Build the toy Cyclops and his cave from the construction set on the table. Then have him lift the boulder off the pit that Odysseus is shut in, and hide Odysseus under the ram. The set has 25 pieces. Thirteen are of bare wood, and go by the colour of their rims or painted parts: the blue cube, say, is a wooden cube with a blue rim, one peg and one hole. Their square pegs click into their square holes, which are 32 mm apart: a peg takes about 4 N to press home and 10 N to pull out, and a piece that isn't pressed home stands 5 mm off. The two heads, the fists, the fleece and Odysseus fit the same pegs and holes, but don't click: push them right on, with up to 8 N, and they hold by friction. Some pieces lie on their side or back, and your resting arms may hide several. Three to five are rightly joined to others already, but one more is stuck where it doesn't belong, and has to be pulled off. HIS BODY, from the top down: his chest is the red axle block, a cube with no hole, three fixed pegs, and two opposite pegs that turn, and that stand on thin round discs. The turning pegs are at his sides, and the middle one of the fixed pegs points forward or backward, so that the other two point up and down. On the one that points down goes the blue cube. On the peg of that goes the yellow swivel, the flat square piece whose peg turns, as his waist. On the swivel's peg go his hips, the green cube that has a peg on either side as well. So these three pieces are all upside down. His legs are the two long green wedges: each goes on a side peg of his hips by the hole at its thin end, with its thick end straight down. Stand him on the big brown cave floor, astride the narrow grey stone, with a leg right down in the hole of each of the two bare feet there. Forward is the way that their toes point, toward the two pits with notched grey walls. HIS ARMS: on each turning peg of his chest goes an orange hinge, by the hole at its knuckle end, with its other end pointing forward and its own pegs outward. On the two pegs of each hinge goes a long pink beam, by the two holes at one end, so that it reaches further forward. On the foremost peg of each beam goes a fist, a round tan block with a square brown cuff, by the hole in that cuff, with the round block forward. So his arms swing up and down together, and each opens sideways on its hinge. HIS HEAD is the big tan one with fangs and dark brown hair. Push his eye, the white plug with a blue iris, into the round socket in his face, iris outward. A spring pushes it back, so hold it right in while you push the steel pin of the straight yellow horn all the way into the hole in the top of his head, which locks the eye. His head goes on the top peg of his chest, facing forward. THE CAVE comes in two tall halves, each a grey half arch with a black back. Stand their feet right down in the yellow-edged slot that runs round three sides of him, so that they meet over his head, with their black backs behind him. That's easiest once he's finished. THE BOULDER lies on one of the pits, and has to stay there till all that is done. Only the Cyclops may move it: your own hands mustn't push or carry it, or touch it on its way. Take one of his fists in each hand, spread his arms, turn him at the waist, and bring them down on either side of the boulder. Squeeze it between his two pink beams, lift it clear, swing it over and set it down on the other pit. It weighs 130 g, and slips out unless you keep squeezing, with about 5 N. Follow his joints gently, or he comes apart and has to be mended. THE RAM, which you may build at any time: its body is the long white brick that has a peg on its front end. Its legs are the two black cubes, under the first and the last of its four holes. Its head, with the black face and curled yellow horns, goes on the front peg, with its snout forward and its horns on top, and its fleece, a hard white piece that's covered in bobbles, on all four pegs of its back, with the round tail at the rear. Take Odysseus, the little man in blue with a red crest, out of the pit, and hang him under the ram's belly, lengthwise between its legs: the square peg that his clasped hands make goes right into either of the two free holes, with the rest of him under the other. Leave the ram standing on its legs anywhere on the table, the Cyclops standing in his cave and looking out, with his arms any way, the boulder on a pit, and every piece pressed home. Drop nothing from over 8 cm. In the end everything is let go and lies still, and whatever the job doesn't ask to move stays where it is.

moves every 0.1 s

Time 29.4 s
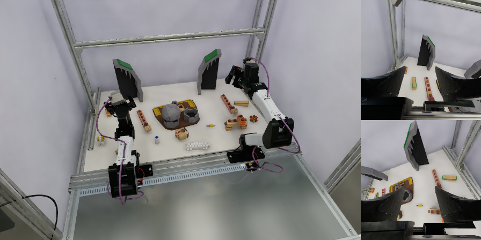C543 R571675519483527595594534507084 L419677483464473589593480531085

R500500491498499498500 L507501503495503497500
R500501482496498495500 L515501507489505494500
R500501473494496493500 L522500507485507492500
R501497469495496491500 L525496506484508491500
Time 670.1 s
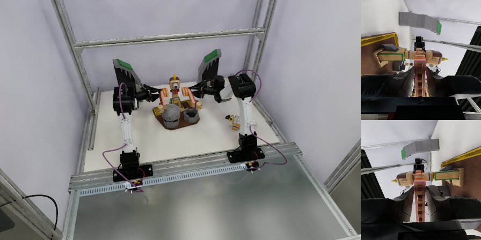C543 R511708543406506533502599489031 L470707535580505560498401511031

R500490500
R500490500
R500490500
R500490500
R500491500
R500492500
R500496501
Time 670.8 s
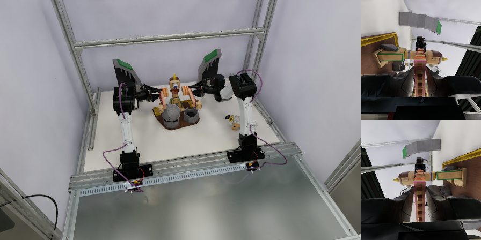C543 R511706542406505533501600490031 L470707535580505560498401511031

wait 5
R497500501 L503500501
R494501501 L505500501
R493501501 L506501501
R491502501 L507501502501500501490
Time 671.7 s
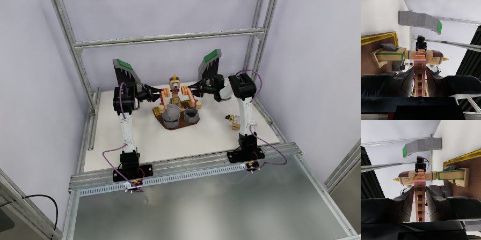C543 R510705542405504531501600491031 L472708535580505559498401511031

R491503502499501499490 L507501502
R493505503 L506501503
R495505504 L504500502
R498507505498502499490 L501500502
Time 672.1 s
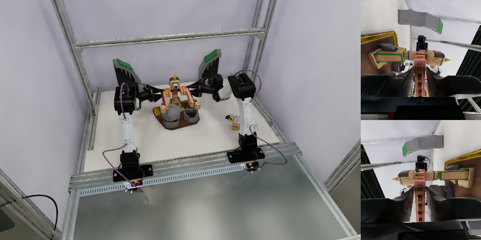C543 R508704541405504530501600492031 L474708535580506559498401511031

R500507506498503499490 L499500502
R500507506498503499490 L498500502
R500507506498503499490 L499499501
R500507505498502499490 L499499501
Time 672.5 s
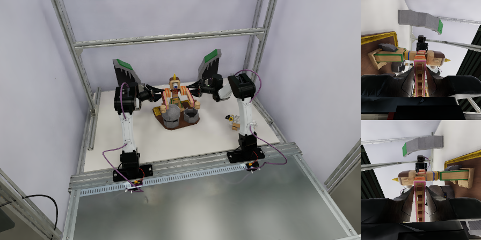C543 R508704541405504530501600492031 L474708535580506559498401511031

R500507505498502499490
R500507505498502499490
R500507505498502499490
R500507505498502499490
R500507505498502499490
R500507505498502499490
R500507504
R500507503
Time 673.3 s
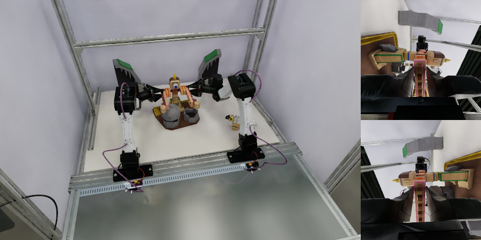C543 R508704542405504531501600491031 L474708536580505560499401511031

R500507502
R500507502
R500506501
R500506501
R500506501
R500506501
R500506501
R500506501
R500506501
R500506500
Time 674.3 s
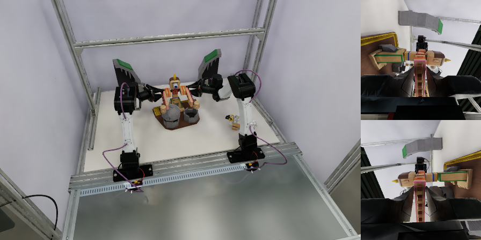C543 R508705542405505532502600490031 L474708536580505560499401510031

R500504500
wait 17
R501502501
R502503503
R502503502
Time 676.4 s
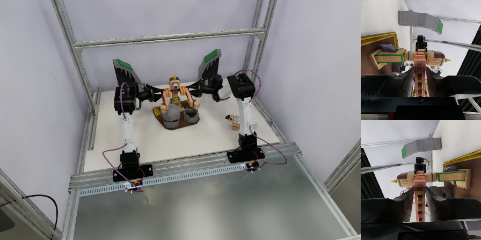C543 R508706542405505532502599489031 L474708536580506560499401511031

R502502502
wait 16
R501499500
R502499500
R502499500
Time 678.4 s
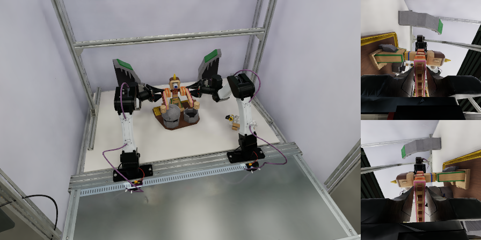C543 R508707542405505532502599489031 L474708536580506560499401511031

R502499500
R502499501
R502499501
R502499501
R502499501
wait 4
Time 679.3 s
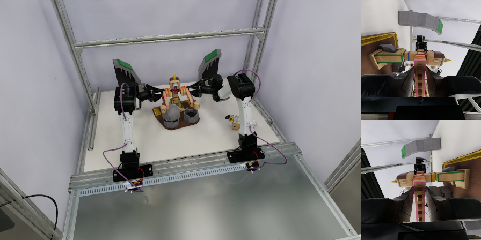C543 R508707542405505532502599489031 L474708536580506560499401511031

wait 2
R497499498 L502500499501501500490
R495499496500499500490 L505500499
R493499494 L508500498500502500490
R491499492500498500490 L510500497501503500490
R492499493 L510500497
R493499494 L508500497
R493499494 L507501498
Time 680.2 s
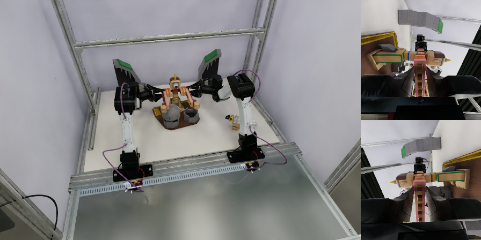C543 R508707542405505531502599489031 L475708535581505559499401510031

R494499495 L507501498
R494499495 L507501497
R494499495 L507501497
R495499495 L506501498
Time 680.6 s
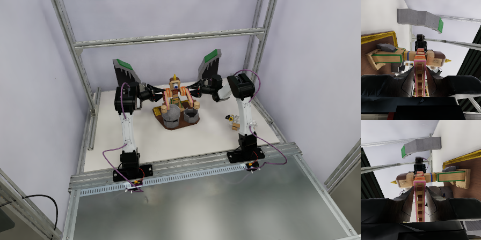C543 R507707542405505531502599489031 L476708535581505558499401510031

R495499496 L504501498
R495499496 L504501498
R495499496 L504501498
R496499496 L504501498
R496499496 L504501498
R496499496 L503501498
R496499496 L503501499
R495499496 L503501499
R496499496 L503501499
R496499496 L503501498
R496499496 L503501498
R496499496 L503501498
R499499498 L503501498
R501499499501499500490 L503501498
R503499500 L503501498
R502499500 L503501499
R502499500 L502501499
R502499500 L502501499
R502499500 L502501499
R502499500 L502501499
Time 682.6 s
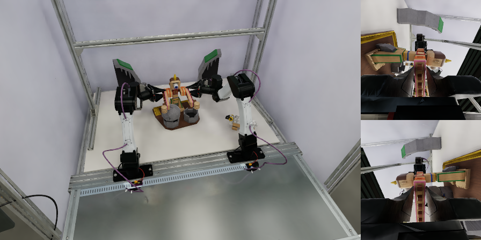C543 R507707542405505531502599489031 L476708535581505558499401510031

L502501499
L501502499
L500502499
L500502499
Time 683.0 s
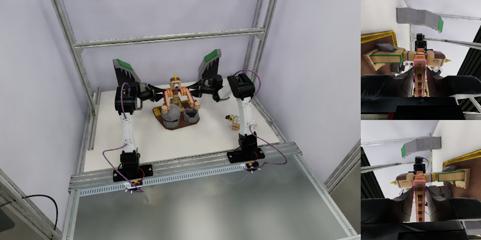C543 R508706542405505531502599490031 L477708535581505558499400509031

L500502499
L500502499
L500502499
L500502499
L500502499
R501500500501501501490 L499502499
R503501500501502502490 L500502499
R503501500 L500502499
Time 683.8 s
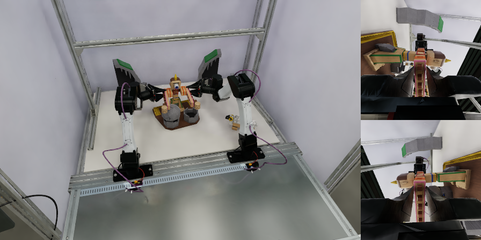C543 R508705542405504530501600492031 L477708535581505558499400509031

R503502499 L500502500
R502505499 L499502500
R502507499497502500490 L499502500
R502507499497502500490 L499502500
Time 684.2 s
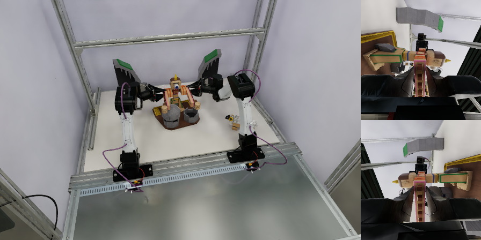C543 R508704542405502531501600495031 L477707535581505558499400509031

R502507499497502500490 L499502500
R502507499497502500490 L499502500
R503507499497502500490 L499502500
R503508499497502500490 L499502500
R502508499497502500490 L499502500
R502508499496501500490 L499502500
R502508499496501500490
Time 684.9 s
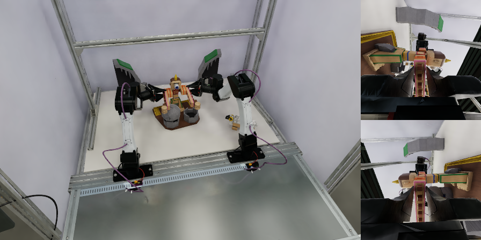C543 R508704542405502531500600496031 L477707535582505557499400509031

R502508499496501500490 L499502500
R502509499496501500490 L499502500
R502508499496501500490 L499502500
R502509499496501500490
R502509499496501500490 L499502500
R502509499496501500490
R502509499496501500490
R502509498496501500490
R501509498496501499490
R501509499496501499490
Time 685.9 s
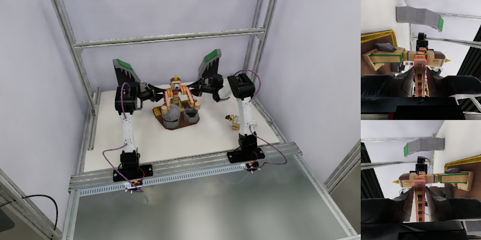C543 R508704542405501531500600496031 L477707535582505557499400509031

R501509499496501499490
R502509499496502499490 L499502501
R502509499496501499490
R502509499496501499490
R502509499496501499490
R501509499496501499490
R501509499496501499490
R501508499496501499490
R501507500496501499490
R501507500496501499490
R501507500496501499490
R501507500496501499490
R501507500496501499490
R501507500497501499490
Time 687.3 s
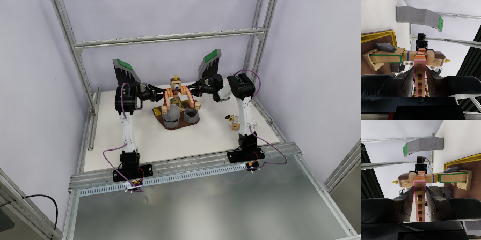C543 R508705542405502531500600494031 L477708535582505557499400509031

R501506499
R501504500
R500502501
hold
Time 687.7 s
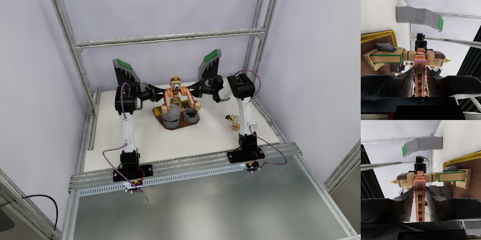C543 R508706541405503531501600493031 L477708535582505557499400509031

hold
hold
hold
hold
R501501501
R502501500
R502501500
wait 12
R500499501
R500499502
R500499503
R500499502
R500499502
R500499502
R500499502
R500499502
R500499502
R500499502
R500499502
R500499502
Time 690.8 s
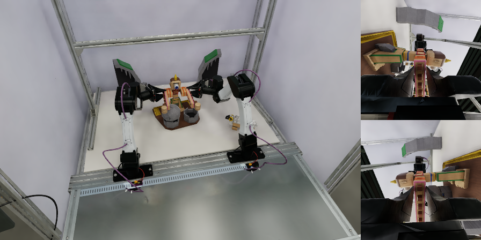C543 R509707541405504531501600492031 L477708535582505558499400509031

R500498502
R500498502
R500497502
R500497502
R500497502
R500497502
R500497502
R500497502
R500498501
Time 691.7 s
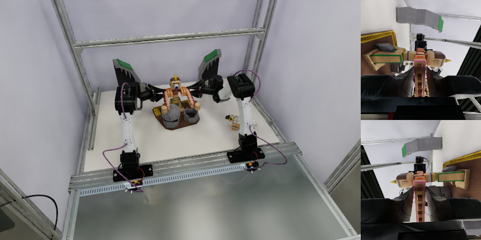C543 R508707542405503531501600492031 L477708535582505558499400509031

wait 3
R501499501
R502498501
R502498501
R502499501
hold
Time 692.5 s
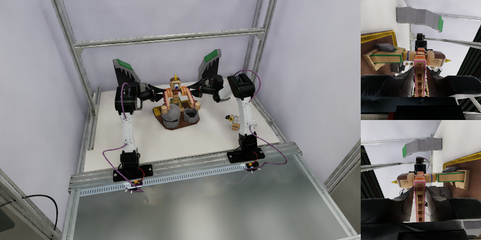C543 R509706542405503531501600493031 L477708535582505558499400509031

hold
hold
hold
hold
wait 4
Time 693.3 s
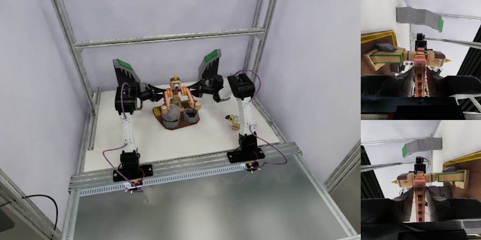C543 R509706542405503531501600492031 L477708535582505558499400509031

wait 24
R497499498
R495499496501499500490
R493499494501498500490
R491499493
R490499492500497500490
R490499492
R491499493
R493499494
R495499496
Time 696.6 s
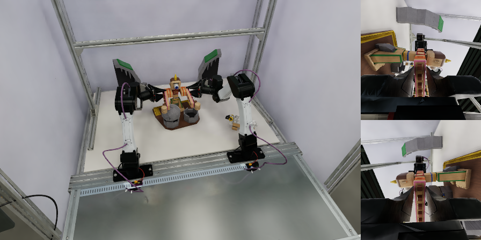C543 R508706541405504530501600492031 L477708535582505558499400509031

R495499496
R495499496
R495499496
R495499496
R495499496
R496499497
R498499498
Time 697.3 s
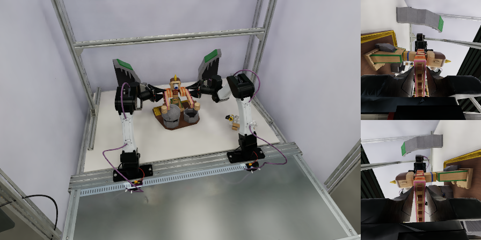C543 R507706541404504529501600492031 L477708535582505558499400509031

R499499499
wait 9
R492499494500498500490 L508500497500502500490
R484499488499496500490 L517500493500505500490
R477499483499494499490 L524500490500507500490
R472500478498492499490 L531500488500509500490
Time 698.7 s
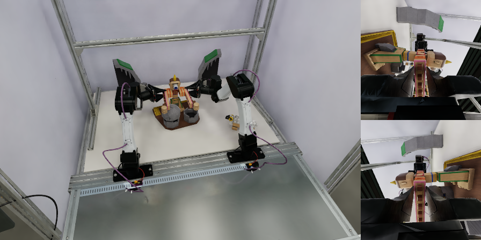C543 R505706540405504529502600491031 L477708535582505557499400510031

R475500478498492499490 L531500488500509500490
R479500479499493499490 L528500489500508500490
R479500478499492499490 L527500487500509500490
R479500477499491499490 L527500487500509500490
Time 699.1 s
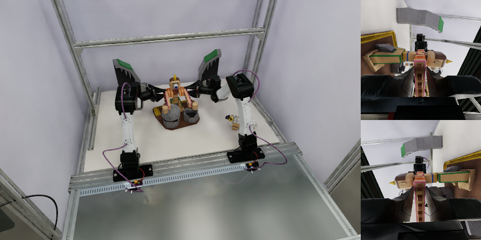C543 R505706541405505531502600491031 L477708535581505558499400509031

R479500477499491499490 L527500486500510500490
R484500482499493499490 L521500490500507500490
R488500486499495499490 L516500492500506500490
R491500489499497499490 L513500494500504500490
R491500489499497499490 L513500494500504500490
R493500491499498499490 L510501495500503500490
R494500493499499499490 L508500496
R496500495 L505501498500501500490
R498500498499501499490 L503501499
R500500500 L500501500499500500490
R501500501499502499490 L499501501499499500490
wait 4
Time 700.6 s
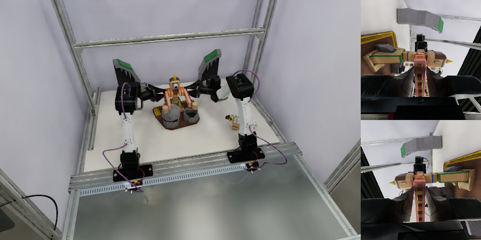C543 R505706541405505531502599490031 L477708536581505559499400509031

hold
hold
hold
hold
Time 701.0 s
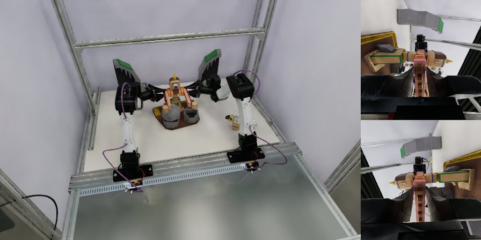C543 R505706541405506532503599489031 L477708536581505559499400510031

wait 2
R501501500501498500490 L500500498500497500490
R501500501501496500490 L500500497501495500490
R500500503502493500490 L501500496501493500490
R500500505502491500490 L501500496502491500490
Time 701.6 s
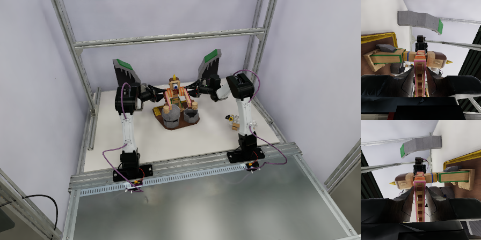C543 R504706541405507530504599490031 L477708535578505562499400510031

R500501506503490501490 L501500496502491501490
R500501507503489502490 L502500496503491501490
R500501507504489503490 L502500497504491501490
R500501507505489503490 L502500497505491502490
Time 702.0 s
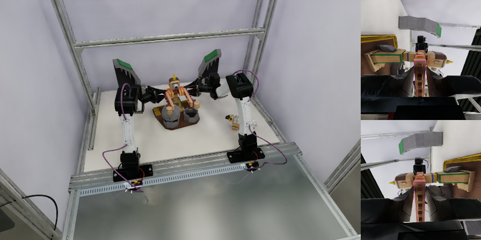C543 R504706542403506524504600492031 L477708534573505568499400508031

R500501505504491503490 L502500497504493501490
R501501504503493502490 L501500498503495501490
R501501503502495502490 L501500499503497501490
R501501503502496502490
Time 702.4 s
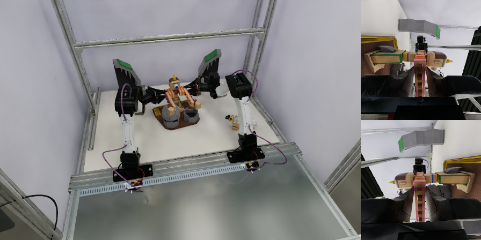C543 R504706543402505519504600495031 L478708533570503571499400506031

R501501503501496502490
R501501504501496502490
R501501503501496502490
R501501503501496502490
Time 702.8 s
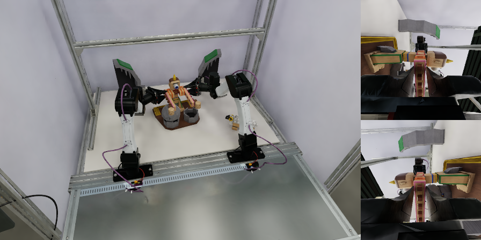C543 R504706543402505519504600495031 L478708533570503572499400505031

R501501503501497502490
R501501503501497502490
R501501504501497502490
R501501503501497502490
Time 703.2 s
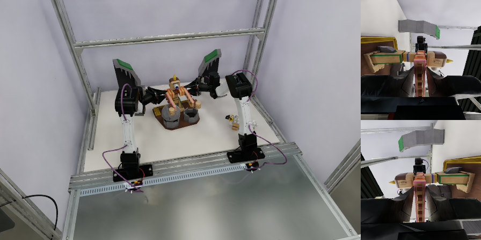C543 R504706543402505519504600495031 L478708533569503572499400505031

R501501503501497502490
R501501503501497502490
R500501503501497502490
R501501503500497502490
R500501503500497502490
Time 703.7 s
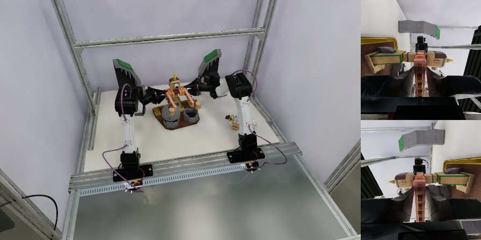C543 R504706543402504519504600496031 L478708533569503572500400504031

R501501502500497501490
R501501502500497501490
R501501502500497501490
R501501502
R501501502499497501490
R501501502
R501501502
R501501502499498501518 L500501500499500500518
R501501502499498501518 L500501500499501500518
R501501502499498501517 L500500500499501500517
